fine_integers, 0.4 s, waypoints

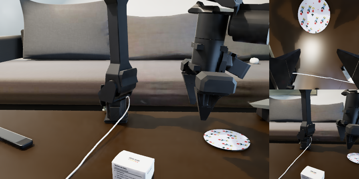R 144 193 91, -2 -8 -100, 100 1 -2, 86. Camera 606 67 259, -96 -2 -27, -2 100 -1
14364,19312,9127,21785,22021,-1184,8600

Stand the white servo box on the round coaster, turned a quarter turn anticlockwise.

27247,10890,9185,25749,18099,-770,8595
